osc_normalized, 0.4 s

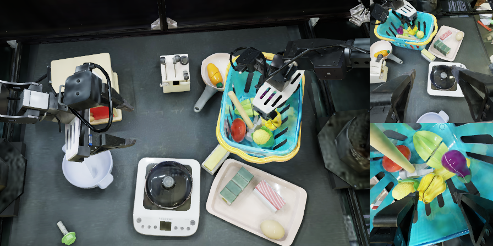R 102 -254 93, -1 -1 -100, 70 -72 0, 55. L -1 72 294, 1 -82 -58, -100 -1 -1, 58. Camera -264 -16 890, 40 -2 -92, -8 -100 -1

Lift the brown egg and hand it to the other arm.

[-0.037, 0.002, 0.401, -0.007, 0.005, 0.005, -0.88, 0.000, 0.000, 0.000, 0.000, 0.000, 0.000, -1.00]
